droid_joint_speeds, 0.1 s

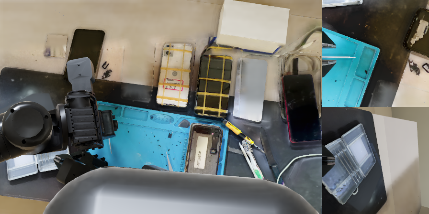R joints -3 -6 77 -76 -6 12 -3, 168 245 27, 26 81 -53, 95 -31 0, 0. L joints -15 51 -66 -112 121 13 71, 243 156 48, 1 -3 -100, 28 -96 3, 18. Camera 158 11 934, 17 2 -98, 10 -99 0

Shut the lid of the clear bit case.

[0.00, 0.00, 0.00, 0.00, 0.00, 0.00, 0.00, 1.00, 0.20, 0.77, 0.12, -0.15, 0.09, 0.20, -0.79, 0.82]
